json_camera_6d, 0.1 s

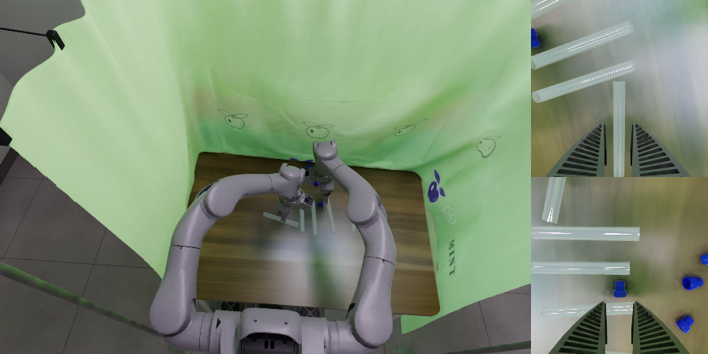R 261 95 1441, 15 58 80, 1 -81 58, 34. L 85 167 1398, -2 51 86, -34 81 -49, 34. Camera 1334, 0 -53 -85
{"right": {"position": [0.261, 0.095, 1.441], "rotation": [-0.989, 0.080, 0.129, 0.010, -0.813, 0.582], "gripper": 0.034}, "left": {"position": [0.085, 0.167, 1.398], "rotation": [0.942, 0.298, -0.156, -0.336, 0.805, -0.488], "gripper": 0.034}}

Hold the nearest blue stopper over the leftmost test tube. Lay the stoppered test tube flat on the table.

{"right": {"position": [0.260, 0.100, 1.445], "rotation": [-0.989, 0.076, 0.123, 0.010, -0.811, 0.585], "gripper": 0.036}, "left": {"position": [0.087, 0.172, 1.401], "rotation": [0.941, 0.302, -0.153, -0.337, 0.802, -0.492], "gripper": 0.036}}
